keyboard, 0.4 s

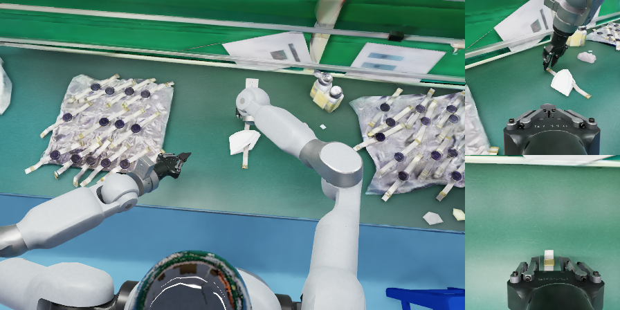R 76 1230 639, 2 94 34, 100 0 -6, 36. L -125 1128 445, 56 56 61, 74 0 -68, 0. Camera 1246, 1 93 37, 100 -1 0

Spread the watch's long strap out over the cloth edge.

R> f5 x36
